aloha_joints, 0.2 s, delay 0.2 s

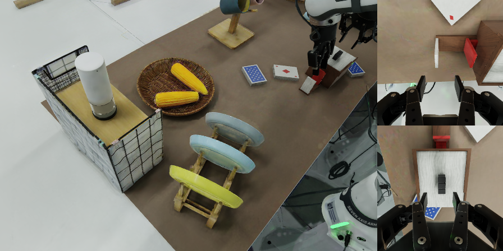R joints 11 -14 29 -134 9 120 -51, 343 -62 156, 0 0 -100, 100 -7 0, 46. L joints -21 1 -13 -121 -12 101 -23, 354 104 119, -41 3 -91, -7 -100 0, 52. Camera 246 960 732, 35 -45 -82, -72 -69 7
[-0.367, 0.025, -0.223, -2.112, -0.211, 1.765, -0.406, 0.59, 0.186, -0.253, 0.507, -2.343, 0.164, 2.102, -0.895, 0.52]

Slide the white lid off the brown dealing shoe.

[-0.364, 0.034, -0.218, -2.129, -0.207, 1.789, -0.391, 0.59, 0.183, -0.228, 0.516, -2.341, 0.158, 2.124, -0.884, 0.51]
